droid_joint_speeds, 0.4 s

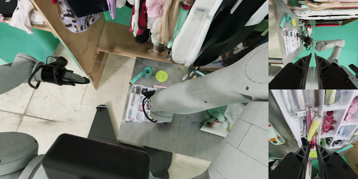R joints -157 76 116 -123 -17 28 35, 361 -109 22, 44 -1 -90, 2 100 0, 17. L joints 63 -6 -27 -94 -103 53 -68, 291 194 201, 3 -100 -7, 0 -7 100, 14. Camera 105 -40 767, 32 7 -94, 23 -97 0

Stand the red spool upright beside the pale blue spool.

[0.00, 0.01, 0.01, 0.00, 0.02, 0.00, 0.02, 0.91, 0.00, 0.00, 0.00, 0.00, 0.00, 0.00, 0.00, 1.00]
